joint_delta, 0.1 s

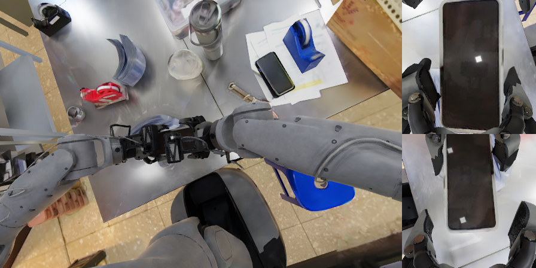R joints -56 1 26 -128 -45 -20 6, 286 -179 167, 30 71 -63, 94 -31 10, 104. L joints 21 -68 -1 -93 40 -33 -31, 307 -114 144, -14 -67 -72, -96 28 -7, 87. Camera 197 -310 682, 16 16 -97, -43 -88 -21

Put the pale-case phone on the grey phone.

R501478502510493493512501 L499500497499497500500475
